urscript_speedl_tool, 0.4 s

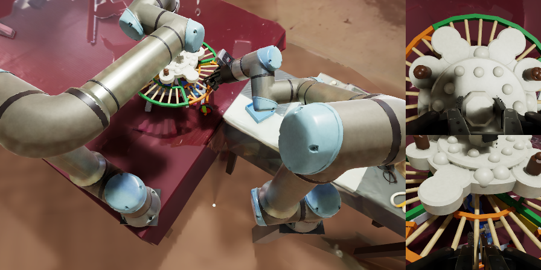R 8 777 664, -63 70 34, 43 -5 90, 11. L -122 684 733, 1 98 20, 97 3 -22, 44. Camera 975, -1 88 47, 100 1 0

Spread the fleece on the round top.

speedl(in_tool([0.000, 0.000, 0.000, 0.00, 0.00, 0.00]), a=5) # right
rq_move(224) # right
speedl(in_tool([-0.009, -0.001, 0.037, 0.00, 0.00, 0.00]), a=5) # left
rq_move(241) # left
